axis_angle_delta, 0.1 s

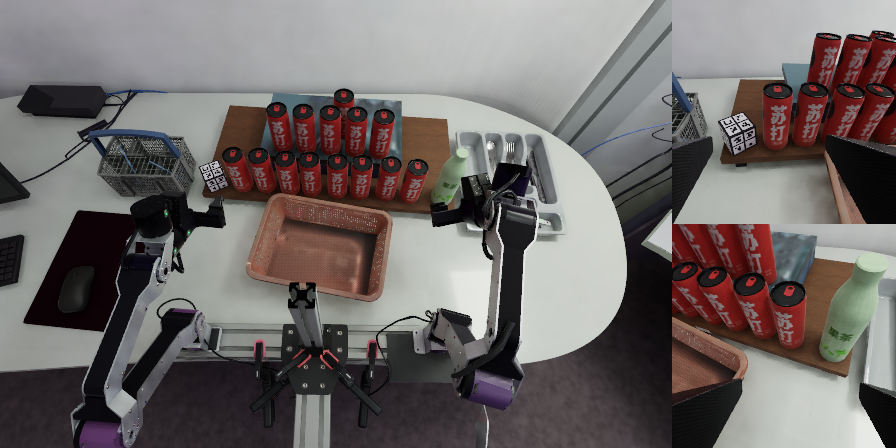R 263 -309 249, 62 15 -77, 24 -97 0, 88. L 277 266 249, 90 -10 -43, -11 -99 0, 88. Camera -158 -47 940, 47 0 -88, 1 -100 0

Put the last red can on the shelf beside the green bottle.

done
